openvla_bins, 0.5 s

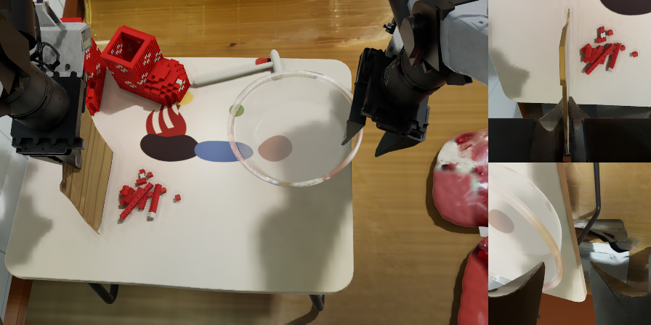R 158 -31 740, -21 29 93, 94 31 12, 45. L -210 -7 696, 11 22 97, 99 2 -11, 2. Camera 727, -12 -41 -91

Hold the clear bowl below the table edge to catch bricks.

126 130 136 122 128 125 135 128 128 129 128 128 128 0
